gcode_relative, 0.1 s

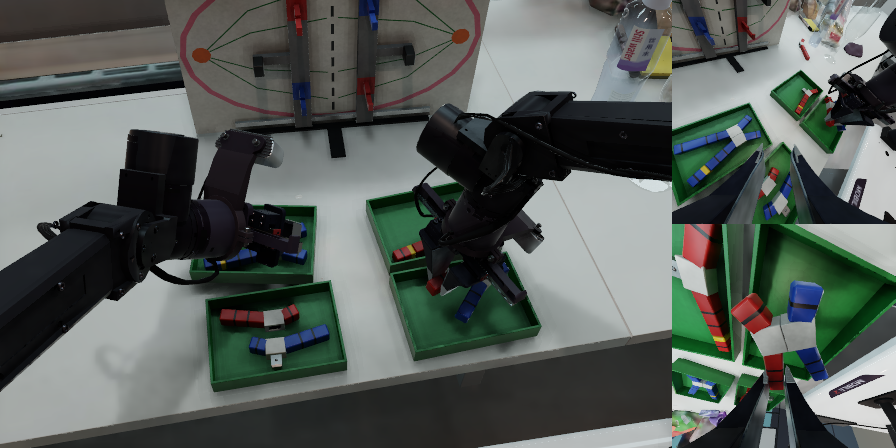R 246 -71 63, -3 23 -97, -91 -40 -7, 15. L 298 105 135, 41 -67 -61, -65 -69 32, 29. Camera -148 109 715, 60 -8 -79, -14 -99 0

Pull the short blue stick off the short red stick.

T1 G91 G1 X3.0 Y4.6 Z5.8 A5.1 B-4.3 C6.6 S0.0
T2 G91 G1 X2.8 Y-2.8 Z0.9 A-1.6 B-2.0 C-2.9 S27.6
